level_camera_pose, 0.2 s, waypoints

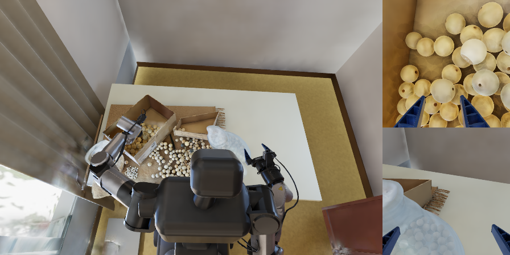R 356 1079 429, -27 28 92, 96 -2 29, 101. L -366 1234 605, -17 91 38, 83 34 -43, 37. Camera 1315, 1 89 46, 100 -1 0
R589770357473528592596498529101 L408808401483591538583534457037

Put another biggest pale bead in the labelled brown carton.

L416799398490593536590524463037
